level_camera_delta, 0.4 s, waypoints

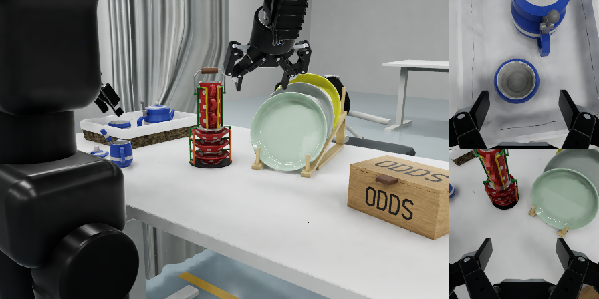R 68 100 832, -11 76 64, 99 0 16, 86. L -324 221 1256, 40 84 36, 68 0 -73, 82. Camera 304, 0 26 97, 100 0 0

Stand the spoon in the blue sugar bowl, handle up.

R500500500500500500501 L501486346519521470461
